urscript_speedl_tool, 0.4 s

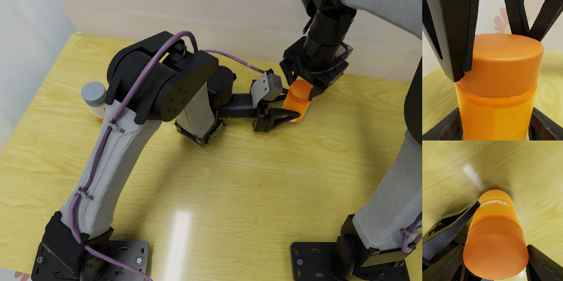R 189 498 383, -1 100 -2, 70 -1 -72, 49. L 180 558 382, 100 4 5, 5 -3 -100, 51. Camera 600, 0 89 46, 100 0 0

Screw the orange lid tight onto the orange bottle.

speedl(in_tool([-0.011, 0.008, -0.007, -0.02, -0.03, -0.40]), a=5) # right
rq_move(236) # right
speedl(in_tool([0.001, 0.005, 0.000, -0.03, 0.00, -0.01]), a=5) # left
rq_move(224) # left
